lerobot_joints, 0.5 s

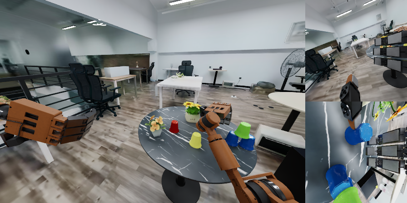R joints 153 -94 -98 -56 -72 60 49, 759 -452 63, 0 0 -100, 15 99 0, 49, tips -133 -50 134, -150 -108 131, -125 -134 129, -102 -160 117. L joints -136 -39 -102 100 -125 -112 -67, 492 404 242, 94 27 -19, 32 -90 29, 87, tips -133 50 136, -179 148 125, -153 175 125, -127 201 113. Torso joints 299. Base. Camera 74 0 515, 92 1 -38, 1 -100 -1
{"right_j1.pos": 153.2, "right_j2.pos": -93.9, "right_j3.pos": -98.1, "right_j4.pos": -55.8, "right_j5.pos": -71.5, "right_j6.pos": 59.6, "right_j7.pos": 48.8, "right_grip.pos": 43, "right_thumb_x.pos": -133.0, "right_thumb_y.pos": -49.7, "right_thumb_z.pos": 134.0, "right_index_x.pos": -150.2, "right_index_y.pos": -108.2, "right_index_z.pos": 131.4, "right_middle_x.pos": -124.8, "right_middle_y.pos": -134.4, "right_middle_z.pos": 129.3, "right_ring_x.pos": -102.2, "right_ring_y.pos": -160.2, "right_ring_z.pos": 116.8, "left_j1.pos": -136.3, "left_j2.pos": -39.0, "left_j3.pos": -101.9, "left_j4.pos": 100.3, "left_j5.pos": -125.5, "left_j6.pos": -111.5, "left_j7.pos": -67.2, "left_grip.pos": 72, "left_thumb_x.pos": -133.0, "left_thumb_y.pos": 49.7, "left_thumb_z.pos": 136.2, "left_index_x.pos": -179.2, "left_index_y.pos": 147.7, "left_index_z.pos": 125.4, "left_middle_x.pos": -153.2, "left_middle_y.pos": 175.3, "left_middle_z.pos": 125.1, "left_ring_x.pos": -127.4, "left_ring_y.pos": 200.8, "left_ring_z.pos": 112.6, "t1.pos": 299.1, "forward.pos": 0.0, "left.pos": 0.0, "turn_left.pos": 0.0}

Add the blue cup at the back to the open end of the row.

{"right_j1.pos": 153.3, "right_j2.pos": -93.5, "right_j3.pos": -98.0, "right_j4.pos": -55.4, "right_j5.pos": -71.4, "right_j6.pos": 59.3, "right_j7.pos": 49.2, "right_grip.pos": 34, "right_thumb_x.pos": -132.6, "right_thumb_y.pos": -51.4, "right_thumb_z.pos": 132.7, "right_index_x.pos": -151.5, "right_index_y.pos": -108.6, "right_index_z.pos": 128.9, "right_middle_x.pos": -113.8, "right_middle_y.pos": -124.9, "right_middle_z.pos": 127.4, "right_ring_x.pos": -92.0, "right_ring_y.pos": -150.6, "right_ring_z.pos": 115.0, "left_j1.pos": -136.3, "left_j2.pos": -39.0, "left_j3.pos": -101.9, "left_j4.pos": 100.3, "left_j5.pos": -125.5, "left_j6.pos": -111.5, "left_j7.pos": -67.2, "left_grip.pos": 71, "left_thumb_x.pos": -132.9, "left_thumb_y.pos": 49.4, "left_thumb_z.pos": 136.5, "left_index_x.pos": -179.7, "left_index_y.pos": 148.1, "left_index_z.pos": 125.2, "left_middle_x.pos": -153.5, "left_middle_y.pos": 175.7, "left_middle_z.pos": 124.9, "left_ring_x.pos": -127.5, "left_ring_y.pos": 200.9, "left_ring_z.pos": 112.5, "t1.pos": 299.1, "forward.pos": 0.0, "left.pos": 0.0, "turn_left.pos": 0.0}
